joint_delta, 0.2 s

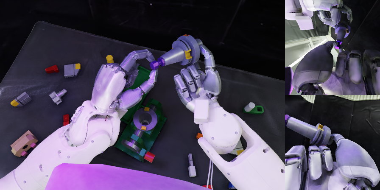R joints 50 -39 26 98 42 -7 14, 549 -44 299, 62 36 70, -37 -65 66, 27, tips -44 -77 198, -43 -113 200, -21 -75 99, -2 -79 92, 15 -87 82. L joints 18 -29 55 106 -119 -40 0, 465 45 315, 61 -79 5, 63 52 57, 15, tips -42 85 194, -42 109 196, -20 75 102, 0 77 96, 19 83 84. Camera 187 3 796, 38 9 -92, 24 -97 0

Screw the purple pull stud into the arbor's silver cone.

R502497501504502490501473t500500500i500501500 L502498499499498500504485t500500500i500500500m500500500r500500500
